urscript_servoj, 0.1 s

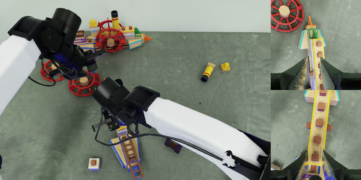R joints 54 109 96 -51 13 24, 312 41 137, 40 18 -90, 44 -90 1, 19. L joints -20 109 115 -70 5 -38, 423 133 216, 35 -22 -91, 23 -92 31, 20. Camera 5 -8 708, 58 0 -81, 1 -100 0
servoj([0.9379, 1.9038, 1.6680, -0.8976, 0.2240, 0.4147]) # right
rq_move(199) # right
servoj([-0.3539, 1.9108, 2.0150, -1.2284, 0.0830, -0.6594]) # left
rq_move(197) # left

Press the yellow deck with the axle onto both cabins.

servoj([0.9642, 1.8704, 1.5824, -0.8140, 0.3097, 0.5385]) # right
rq_move(200) # right
servoj([-0.4138, 2.0908, 2.2152, -1.3636, -0.0150, -0.7335]) # left
rq_move(199) # left
